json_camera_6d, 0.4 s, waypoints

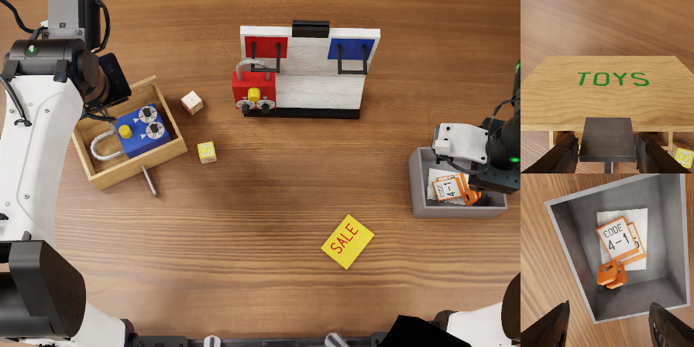R 354 -1 810, 1 33 94, 26 -91 32, 49. L -255 -125 789, -17 -3 98, 90 -42 14, 34. Camera 910, -1 -33 -94
{"right": {"position": [0.354, -0.001, 0.810], "rotation": [-0.965, -0.244, 0.093, 0.261, -0.912, 0.317], "gripper": 0.049}, "left": {"position": [-0.255, -0.125, 0.789], "rotation": [-0.404, -0.909, -0.103, 0.898, -0.416, 0.143], "gripper": 0.034}}

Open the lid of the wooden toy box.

{"right": {"position": [0.354, -0.001, 0.810], "rotation": [-0.965, -0.244, 0.093, 0.261, -0.912, 0.316], "gripper": 0.050}, "left": {"position": [-0.283, -0.188, 0.787], "rotation": [-0.409, -0.908, -0.090, 0.898, -0.418, 0.134], "gripper": 0.030}}
